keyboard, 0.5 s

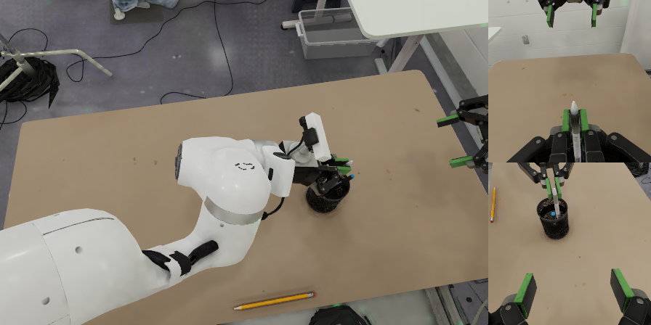R 395 550 306, -79 61 2, 2 -1 100, 82. L 203 594 277, 91 38 15, 16 -1 -99, 10. Camera 752, 0 90 43, 100 0 0

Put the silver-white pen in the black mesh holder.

L> a2 f24 w2 z20
